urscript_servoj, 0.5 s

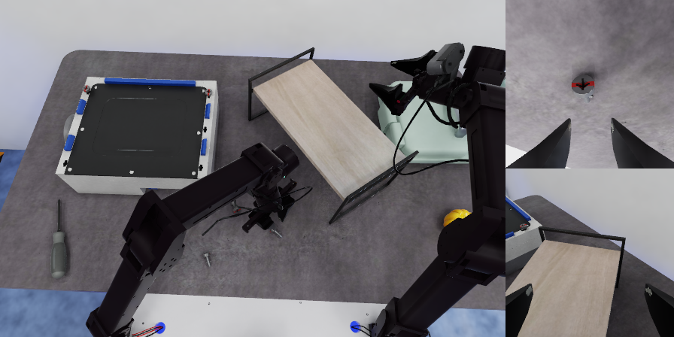R joints -15 109 107 -36 -57 -34, 507 -291 307, 62 70 -35, 74 -67 -3, 88. L joints -47 129 108 -68 22 -91, 252 -65 56, -27 -25 -93, 70 -72 -1, 30. Camera -6 6 861, 45 -1 -89, 0 -100 1
servoj([-0.2596, 1.9000, 1.8647, -0.6345, -0.9966, -0.5905]) # right
rq_move(0) # right
servoj([-0.8143, 2.2448, 1.8813, -1.1857, 0.3804, -1.5959]) # left
rq_move(168) # left

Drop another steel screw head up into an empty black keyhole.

servoj([-0.8124, 2.2554, 1.8857, -1.2071, 0.3566, -1.5938]) # left
rq_move(169) # left
